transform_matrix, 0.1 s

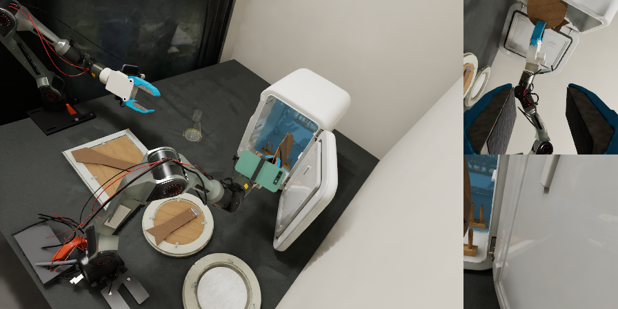R 605 -298 191, 93 32 -18, 36 -90 23, 2. L 277 60 228, 54 -84 -1, 36 22 91, 49. Camera -44 -707 863, 52 50 -69, 83 -50 27
right matrix: 0.092 0.358 0.929 0.605 0.281 -0.905 0.320 -0.298 0.955 0.231 -0.184 0.191; gripper: 0.002
left matrix: 0.761 0.361 0.539 0.277 0.489 0.225 -0.843 0.060 -0.425 0.905 -0.006 0.228; gripper: 0.049

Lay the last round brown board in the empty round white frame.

right matrix: 0.061 0.359 0.931 0.569 0.288 -0.900 0.328 -0.312 0.956 0.248 -0.158 0.205; gripper: 0.000
left matrix: 0.760 0.364 0.538 0.277 0.490 0.224 -0.843 0.060 -0.427 0.904 -0.008 0.228; gripper: 0.050
